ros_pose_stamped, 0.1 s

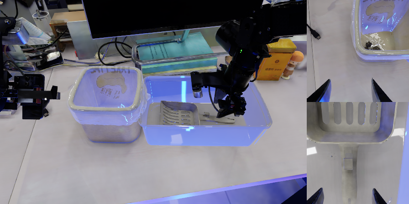R 361 -179 69, 4 18 -98, 99 -13 2, 46. L 261 209 238, 67 -8 -74, -12 -99 0, 45. Camera 4 18 473, 70 -4 -71, -8 -100 -2
right_pose: {position: {x: 0.3609, y: -0.1787, z: 0.0695}, orientation: {x: -0.749, y: -0.655, z: -0.076, w: 0.054}}
right_gripper: {position: 0.0456}
left_pose: {position: {x: 0.2614, y: 0.2087, z: 0.2382}, orientation: {x: 0.931, y: -0.059, z: 0.361, w: 0.021}}
left_gripper: {position: 0.0452}

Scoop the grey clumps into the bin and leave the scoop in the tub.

right_pose: {position: {x: 0.3535, y: -0.1794, z: 0.1261}, orientation: {x: -0.749, y: -0.655, z: -0.080, w: 0.054}}
right_gripper: {position: 0.0463}
left_pose: {position: {x: 0.2614, y: 0.2087, z: 0.2384}, orientation: {x: 0.931, y: -0.059, z: 0.361, w: 0.021}}
left_gripper: {position: 0.0448}
